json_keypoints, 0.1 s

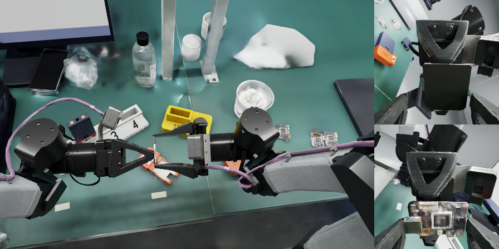R 239 -29 198, 7 100 -1, 87 -6 49, 55. L 236 -1 192, -7 -100 -2, -47 2 88, 56. Camera -1 -1 707, 49 -15 -86, -16 -98 8
{"right": {"points": [230.6, -148.5, 198.8, 206.3, -26.7, 179.5, 271.1, -30.8, 216.1]}, "left": {"points": [244.5, 118.2, 193.7, 217.8, -0.7, 225.2, 254.0, -2.2, 158.0]}}

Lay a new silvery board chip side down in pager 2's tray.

{"right": {"points": [230.5, -148.6, 198.7, 208.4, -26.9, 180.6, 268.9, -30.7, 214.7]}, "left": {"points": [244.3, 112.9, 200.0, 217.0, -5.5, 232.6, 254.5, -8.1, 167.0]}}
